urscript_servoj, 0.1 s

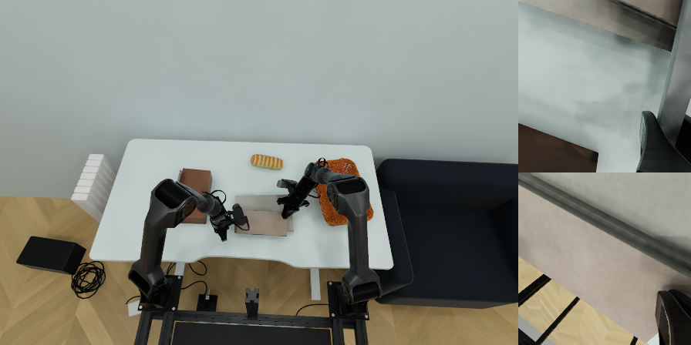R joints 14 136 -80 35 61 -28, 304 -107 67, -41 40 -82, 21 -83 -51, 0. L joints -35 121 -46 24 15 9, 254 139 41, 11 -1 -99, -93 -35 -10, 14. Camera -159 -10 1138, 52 1 -85, 4 -100 1
servoj([0.2409, 2.3686, -1.3960, 0.6155, 1.0653, -0.4955]) # right
rq_move(255) # right
servoj([-0.6155, 2.1193, -0.8063, 0.4143, 0.2629, 0.1597]) # left
rq_move(220) # left

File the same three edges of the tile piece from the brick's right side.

servoj([0.2439, 2.3670, -1.3884, 0.6161, 1.0368, -0.4955]) # right
servoj([-0.7119, 2.0781, -0.6837, 0.5789, 0.2179, -0.0922]) # left
rq_move(237) # left
